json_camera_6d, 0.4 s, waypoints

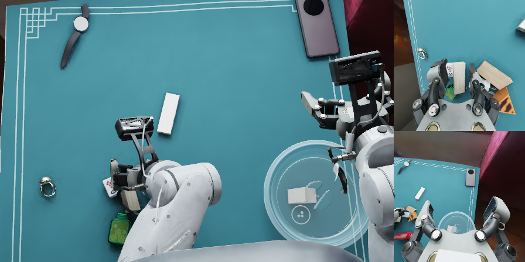R 238 -77 856, -15 -65 75, 98 -21 2, 121. L -147 86 1070, -53 -5 85, 84 -12 52, 45. Camera 1092, 0 -26 -97
{"right": {"position": [0.238, -0.077, 0.856], "rotation": [-0.144, -0.733, -0.665, 0.977, -0.210, 0.020], "gripper": 0.121}, "left": {"position": [-0.147, 0.086, 1.070], "rotation": [-0.079, -0.991, -0.107, 0.844, -0.124, 0.523], "gripper": 0.045}}

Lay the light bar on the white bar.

{"right": {"position": [0.238, -0.077, 0.856], "rotation": [-0.144, -0.733, -0.665, 0.977, -0.210, 0.020], "gripper": 0.121}, "left": {"position": [-0.155, 0.091, 1.078], "rotation": [-0.085, -0.991, -0.106, 0.842, -0.128, 0.525], "gripper": 0.046}}
